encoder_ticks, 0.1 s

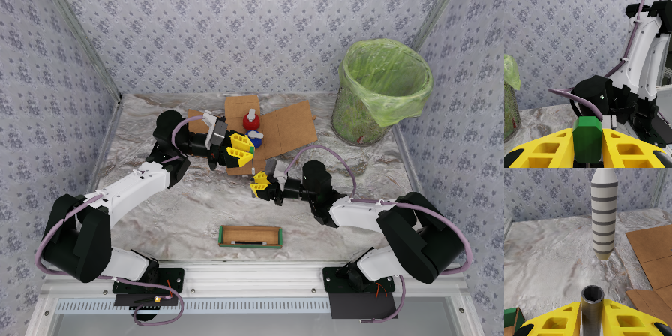R joints 35 84 25 46 -39 -7, 243 -7 151, 26 95 -18, 97 -26 -1, 13. L joints -26 84 53 40 75 -6, 247 9 313, -19 -98 3, -98 19 -4, 17. Camera -112 -1 853, 50 0 -87, 0 -100 -1
2442,3008,2337,2571,1601,1964,13,1758,3008,2647,2507,2906,1978,17

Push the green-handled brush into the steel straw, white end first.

2442,3008,2337,2571,1601,1964,0,1758,3023,2634,2520,2906,1953,1
